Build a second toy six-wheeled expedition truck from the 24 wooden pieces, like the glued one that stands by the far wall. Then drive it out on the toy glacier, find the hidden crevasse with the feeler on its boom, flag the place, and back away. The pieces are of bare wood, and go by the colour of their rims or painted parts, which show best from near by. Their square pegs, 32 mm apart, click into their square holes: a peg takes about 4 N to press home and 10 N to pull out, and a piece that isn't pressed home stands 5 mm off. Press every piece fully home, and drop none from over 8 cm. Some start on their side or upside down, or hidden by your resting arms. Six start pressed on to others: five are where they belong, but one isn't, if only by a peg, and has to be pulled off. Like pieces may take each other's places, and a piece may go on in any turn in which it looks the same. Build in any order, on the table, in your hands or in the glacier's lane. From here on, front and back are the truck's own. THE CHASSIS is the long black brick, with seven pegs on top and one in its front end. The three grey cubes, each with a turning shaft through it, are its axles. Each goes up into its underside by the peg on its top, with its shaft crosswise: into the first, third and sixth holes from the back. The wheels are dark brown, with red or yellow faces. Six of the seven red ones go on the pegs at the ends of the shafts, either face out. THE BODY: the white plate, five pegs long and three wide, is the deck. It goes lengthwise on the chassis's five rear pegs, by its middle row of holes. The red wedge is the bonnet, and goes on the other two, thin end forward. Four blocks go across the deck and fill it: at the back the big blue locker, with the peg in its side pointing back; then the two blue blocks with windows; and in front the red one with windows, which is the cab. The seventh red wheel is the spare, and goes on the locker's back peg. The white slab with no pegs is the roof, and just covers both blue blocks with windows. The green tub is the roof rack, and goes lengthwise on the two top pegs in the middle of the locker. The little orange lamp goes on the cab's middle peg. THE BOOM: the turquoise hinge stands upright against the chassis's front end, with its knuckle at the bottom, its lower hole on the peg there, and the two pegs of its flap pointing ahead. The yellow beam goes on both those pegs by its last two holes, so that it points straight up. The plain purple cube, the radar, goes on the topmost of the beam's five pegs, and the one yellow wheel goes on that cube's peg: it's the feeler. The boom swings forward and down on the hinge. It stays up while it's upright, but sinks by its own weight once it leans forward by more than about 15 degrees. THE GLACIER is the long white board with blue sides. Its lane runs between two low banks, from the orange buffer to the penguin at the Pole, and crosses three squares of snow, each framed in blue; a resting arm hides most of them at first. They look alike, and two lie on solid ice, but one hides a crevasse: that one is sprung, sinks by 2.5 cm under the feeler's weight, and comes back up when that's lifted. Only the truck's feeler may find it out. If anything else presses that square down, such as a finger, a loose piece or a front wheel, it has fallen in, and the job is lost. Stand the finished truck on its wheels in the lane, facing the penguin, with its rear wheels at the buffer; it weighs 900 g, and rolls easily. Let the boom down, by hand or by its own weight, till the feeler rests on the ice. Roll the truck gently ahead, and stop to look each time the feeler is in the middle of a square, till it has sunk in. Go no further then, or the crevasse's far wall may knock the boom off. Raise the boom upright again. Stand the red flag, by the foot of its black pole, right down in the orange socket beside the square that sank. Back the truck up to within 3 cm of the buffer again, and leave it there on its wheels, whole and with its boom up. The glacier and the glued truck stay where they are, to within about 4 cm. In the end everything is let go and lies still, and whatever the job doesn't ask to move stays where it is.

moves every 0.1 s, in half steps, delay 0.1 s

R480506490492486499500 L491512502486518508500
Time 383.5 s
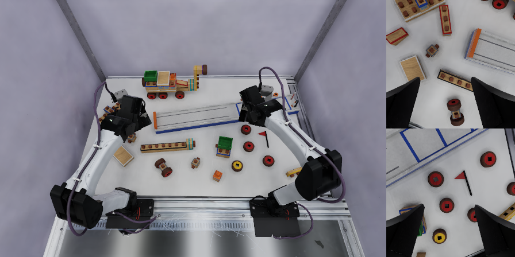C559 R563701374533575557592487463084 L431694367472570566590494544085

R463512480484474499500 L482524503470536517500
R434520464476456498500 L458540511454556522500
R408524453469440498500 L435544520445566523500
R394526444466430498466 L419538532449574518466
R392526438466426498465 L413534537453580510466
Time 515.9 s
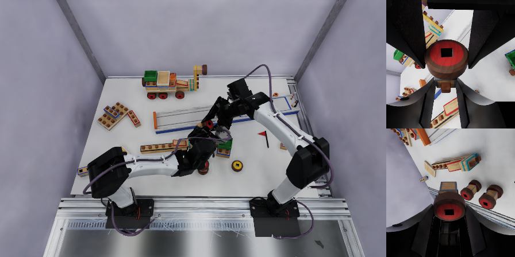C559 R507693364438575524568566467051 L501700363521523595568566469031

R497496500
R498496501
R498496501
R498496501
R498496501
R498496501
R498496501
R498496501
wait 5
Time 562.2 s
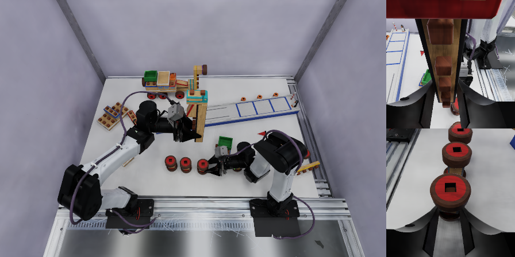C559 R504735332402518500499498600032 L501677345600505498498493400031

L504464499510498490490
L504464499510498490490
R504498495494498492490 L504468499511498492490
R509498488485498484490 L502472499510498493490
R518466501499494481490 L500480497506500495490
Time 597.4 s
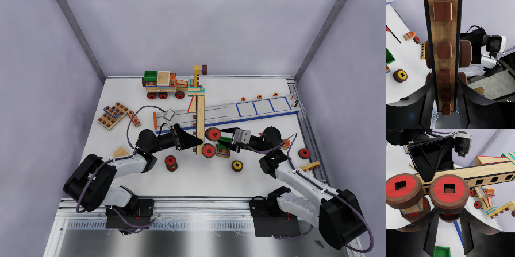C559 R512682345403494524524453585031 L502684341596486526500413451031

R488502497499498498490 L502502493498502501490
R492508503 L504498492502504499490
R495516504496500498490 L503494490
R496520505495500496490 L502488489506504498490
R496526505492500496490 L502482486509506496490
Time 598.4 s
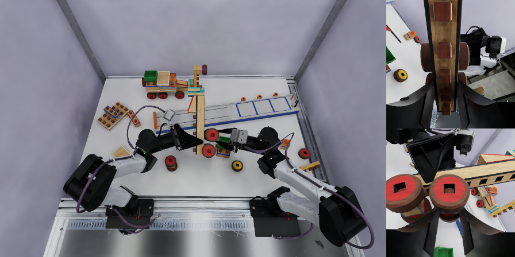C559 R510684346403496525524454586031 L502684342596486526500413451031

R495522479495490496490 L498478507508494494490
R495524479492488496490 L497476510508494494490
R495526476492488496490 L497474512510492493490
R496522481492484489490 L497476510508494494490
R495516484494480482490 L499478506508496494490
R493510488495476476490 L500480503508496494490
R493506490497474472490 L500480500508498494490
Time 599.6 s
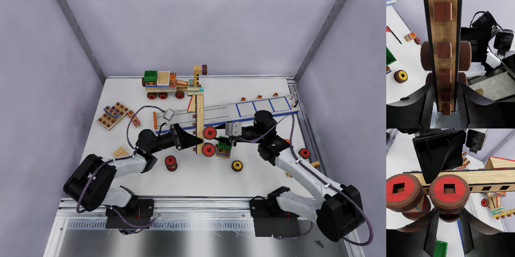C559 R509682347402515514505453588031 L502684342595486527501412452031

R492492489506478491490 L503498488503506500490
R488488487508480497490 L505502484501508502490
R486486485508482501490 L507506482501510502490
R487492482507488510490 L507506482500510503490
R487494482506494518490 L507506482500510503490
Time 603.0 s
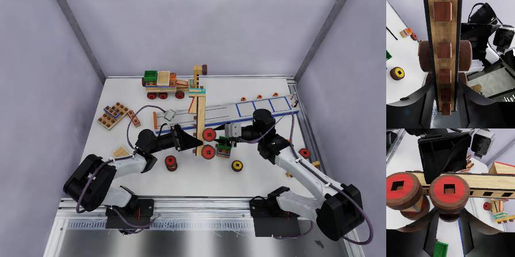C559 R508682345402515509501452588037 L502684340597486522498412452031

R500504503 L500500507
R501506504 L500498510
R499508506 L500498510
R499508506 L500498510
R507504502 L500498510
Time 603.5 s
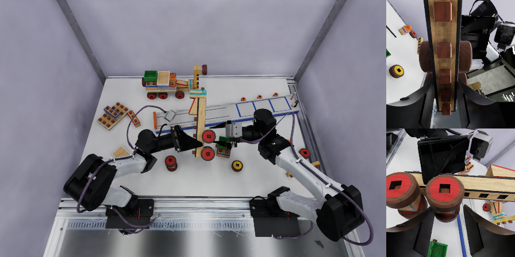C559 R508681345401514509501452587046 L502685339597486520498412452031

R514500502 L500498507
R525494497 L499496506
R534490492 L501496504
R554480482 L500496500
R570470473496496498500
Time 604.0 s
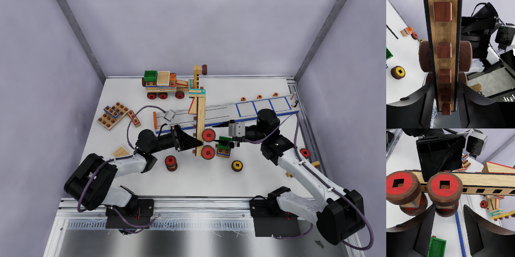C559 R512680346402514513504451587046 L502685340597486522499412452031

R553478471495492496500 L497520522504492515490
R526480471493488498500 L492546543505484531490
R500494473492486499500 L479562573511476549490
R495500479492488499500 L467560594518470561490
R496498485493490500500 L451546601527472570490
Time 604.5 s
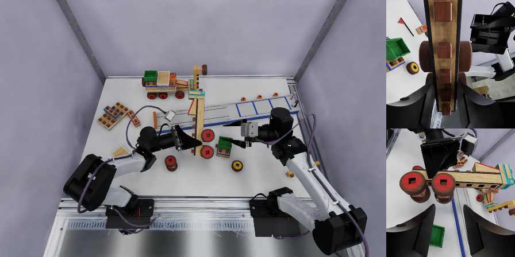C559 R521677344402515515505450586046 L500693345596500529514413453031

R496496488494492499500 L437542596532476576490
R497494490494494499500 L422548576527486584490
R498494494 L412556555522494591490
R499498496 L401556531517504594490
L395552513513512595490
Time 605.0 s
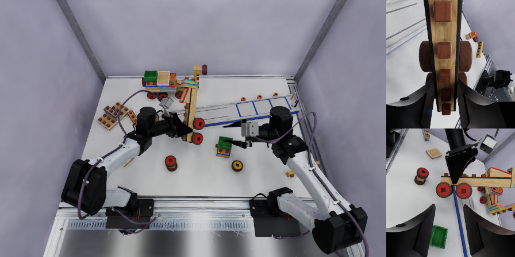C559 R520676342402515511502452588046 L489700364582533546556437447031

L390548497509524596490
L389548485503532595490
L391548474496542592490
L391546464489546590490
L395540456484554586490
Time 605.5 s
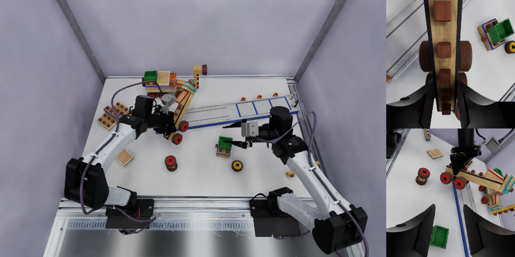C559 R520676342402516511502453588046 L470708369558569543574478436031

L398532453480560584490
L404528454477566579490
L409526455473570577490
L420532462470572570490
L430536470469572565490
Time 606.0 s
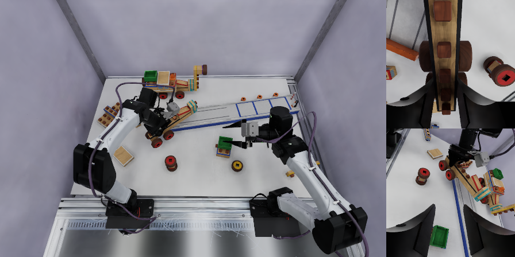C559 R520676342402516511502453588046 L454715367529592524554505416031

L452548476470560550490
L471558477473548537490
L488552474478530521490
L497546472483518510490
L497542462484510505490
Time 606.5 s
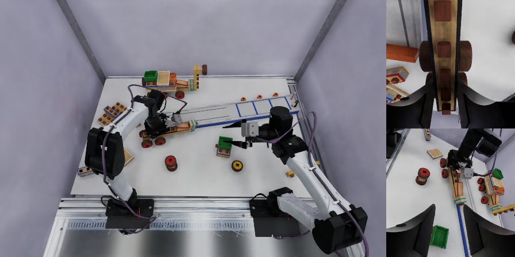C559 R520676342402516511502453588046 L447725369509599510528507404031

L495542454479506505490
L495532454479506505490
L495520456481504504490
L497510460482504503490
L497506460482504503490
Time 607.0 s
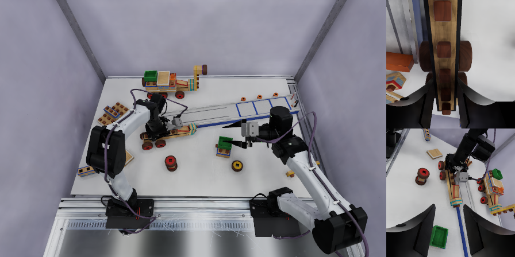C559 R520676342402515511502452588046 L446730368509599510527507404031

L496506458481504504490
L497506455481504504490
L495506456481504504490
L495506459482504503490
L494504465484502502490
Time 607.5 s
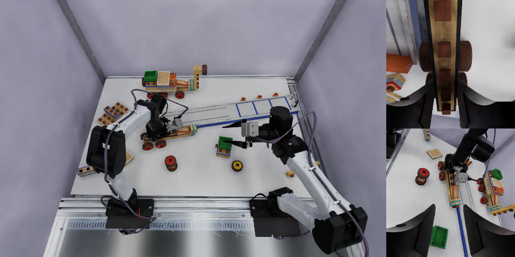C559 R520676342402516511502452588046 L447730367508599508526506404031

L494504472487502502490
L497502480490502500490
L497502480490500500490
L497502480490500500490
L497502480490500500490
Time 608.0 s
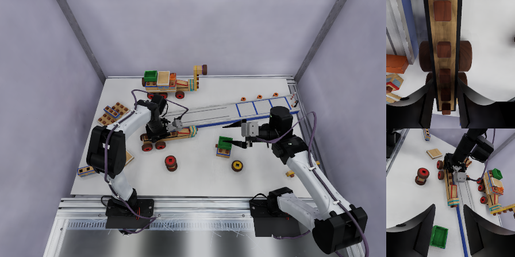C559 R520676342402516511502452588046 L447730366508599507525505403031

L497502480490500500490
R486510511492504503500 L498502491496500501490
R471520521485508506500 L500502507502498499490
R441554531474508509510 L504502529513498498516
R423586540464510509510 L507500537516498498516
R405608536461510511507 L508492531514498499515
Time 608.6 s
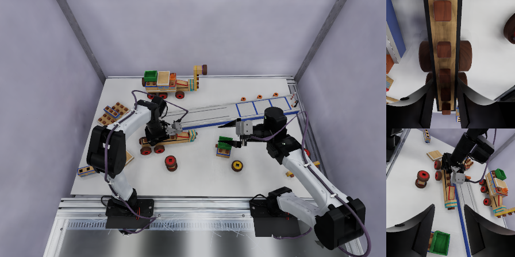C559 R514681344402515510503458591051 L446731362507600499524498403038

R397608532464510515500 L506484528513498500500
R392602515469512518500 L508470524510498500500
R390594502473512520500 L512454523510498500500
R393594483476512518500 L523430538519498499500
R396594470477510517500 L532416551524498495500
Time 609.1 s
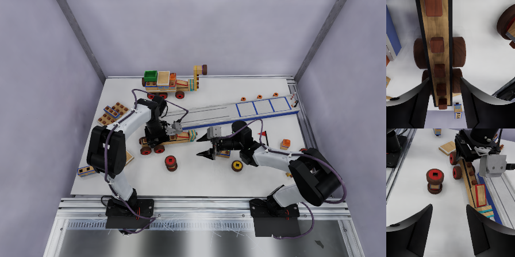C559 R493710343402518505502486599055 L446728360506600496524495403046

R413584467483506510500 L527432547524496495500
R432576468485502504500 L517452543520494497500
R462530489495504506500 L507476532517494500500
R478492507502506509500 L505482531517494500500
R487468520507506512500 L507482537519496499500
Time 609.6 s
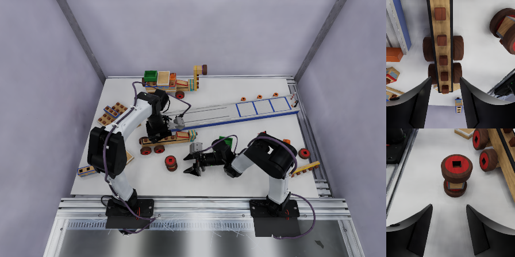C559 R480732334403523500501501600055 L449721362507600498523496403046

R489466518507506512500 L509482538520496497500
R489470516506504511500 L507482540520496497500
R491472514504504509500 L505486534519496499500
R494478512503502508500 L502490526514498499500
R494484509 L500492517510500500500
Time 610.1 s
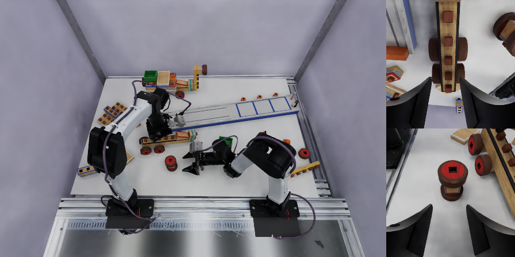C559 R479730336402519503503499600055 L450719364507600502525500403046

R498490507 L500494510507500500500
R500494503 L501496504
hold
hold
L499502496
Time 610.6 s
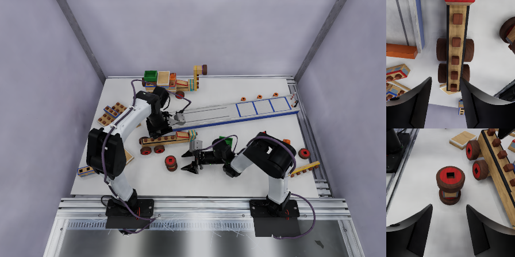C559 R478728336402517503503498600055 L450718366508599507525505403046

L499502496
L499502496
L499502496
L499502496
L499502496
L499502496
L499502496
L499502496
L499502496
L499502496
L499502496
R502504499 L499502496
R502504499
R486514501499496498500
R470522503502492499500
R470522503502492499500
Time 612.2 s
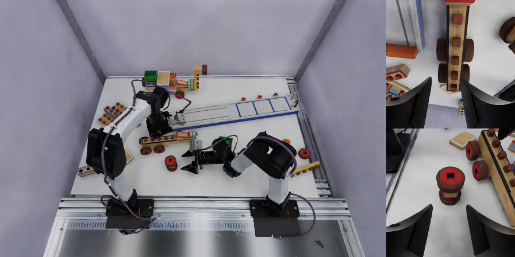C559 R478728336401517503503498600055 L450718366508599507525505403046

R467532502500494497500
R470536493
R466532491
R466530495
R472526499
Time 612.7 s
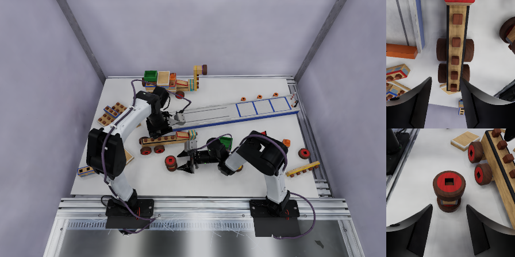C559 R473731337401517500499498600055 L450718366508599507525505403046

R478520504
R480520503
R478518504
R475520503
R478520504
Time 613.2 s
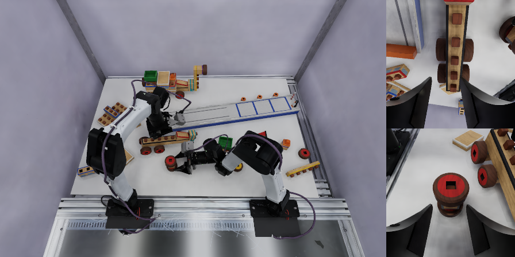C559 R470733336402518499498499600055 L450718366508599507525505403046

R482516503
R488512504
R490510503
R490510503
R490510503
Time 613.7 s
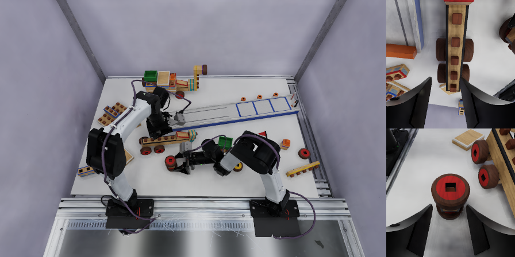C559 R468734337402518499498498600055 L450718366508599507525505403046

R491510502
R496506501
hold
R500498503501502502488
R500498500500500500488
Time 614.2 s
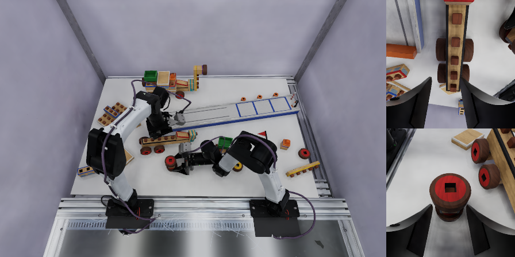C559 R467735337402518500499498600054 L450718366508599507525505403046

R500500500500500500491
hold
hold
hold
R502502499499500498460
R502502499499500498460
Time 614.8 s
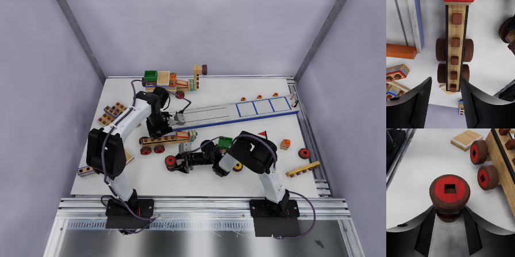C559 R467735337401517500500497600038 L450718366508599507525505403046

R502502499499500498468
R502502499499500498469
R502502499499500498469
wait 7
R502492499 L531500505499498488504
R500480497 L562500509499494478500
R500478497 L563500511501494477500
R500480497 L573502518502494476500
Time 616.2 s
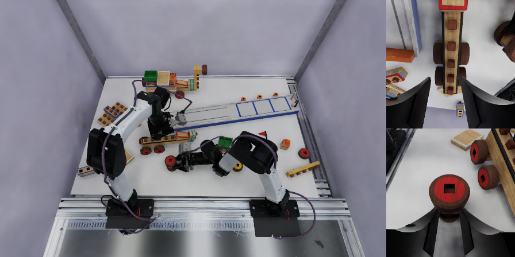C559 R467735337402518500500498600031 L453719365512599505525502403049

R497480500 L571506529505496476500
R497480502 L572508534505496476500
R497480502504500505490 L569510536506496478500
R497480502504500505490 L556508536504496482500
R497480502504500505490 L541512532505498486500
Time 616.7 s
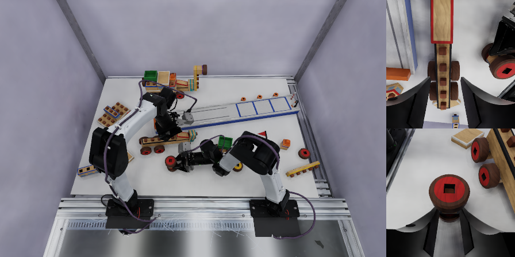C559 R468735337402520500500499600031 L463720365522597505527499404049

R497480502505500506490 L530516527503498490500
R497482502505500506490 L522522523502500493500
R497486502504498505490 L517526517
R497488502 L515532514499500498500
R497488502 L512536509
